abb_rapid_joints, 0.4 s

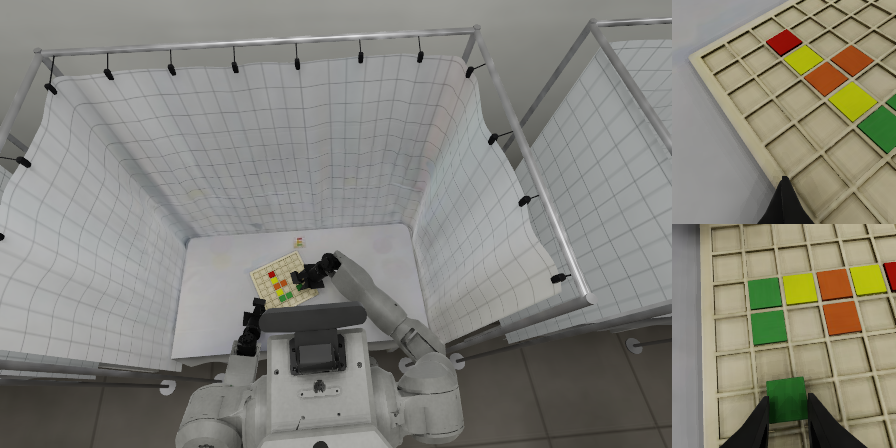R joints -14 -19 42 92 24 -18 73, 428 83 30, -16 62 -77, 96 27 1, 23. L joints -38 14 -1 -118 -1 26 7, 358 239 19, 78 -13 -62, -24 -96 -11, 0. Camera 37 -30 1355, 44 -3 -90, -7 -100 0
T_ROB_R: MoveAbsJ [-13.9,-19.4,42.0,91.8,24.3,-18.1,72.6], vmax, fine, tool0;
T_ROB_R: g_MoveTo 23.1;
T_ROB_L: MoveAbsJ [-38.5,13.8,-0.8,-117.8,-0.5,25.9,6.8], vmax, fine, tool0;
T_ROB_L: g_MoveTo 0.0;

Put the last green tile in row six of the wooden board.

T_ROB_R: MoveAbsJ [-13.3,-18.8,42.4,91.8,24.3,-16.8,71.5], vmax, fine, tool0;
T_ROB_R: g_MoveTo 16.5;
